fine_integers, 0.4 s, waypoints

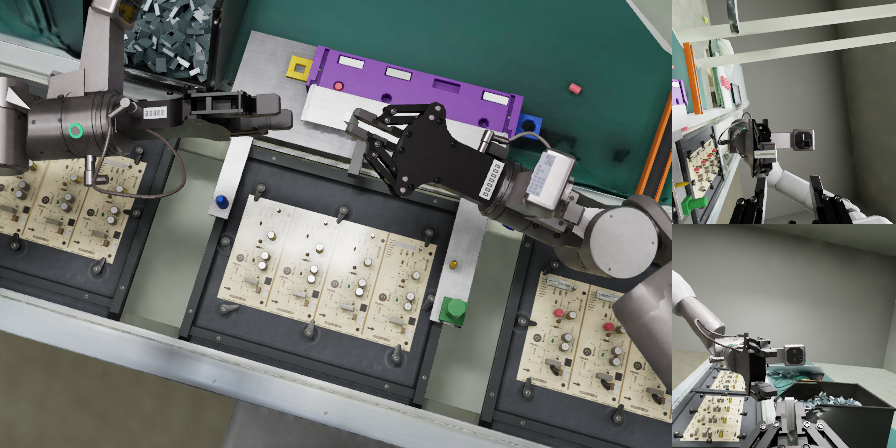R 373 102 191, 10 97 24, 98 -13 13, 7. L 357 179 205, 28 -95 14, -13 11 99, 40. Camera 141 45 854, 20 8 -98, 27 -96 -2
37296,10218,19118,-10454,-10778,-15004,720,35718,17856,20476,14315,1370,3116,4036

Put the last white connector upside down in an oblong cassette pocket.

41559,7637,15205,-14034,-14476,-12066,46,35735,17860,20399,14343,1369,3107,4122
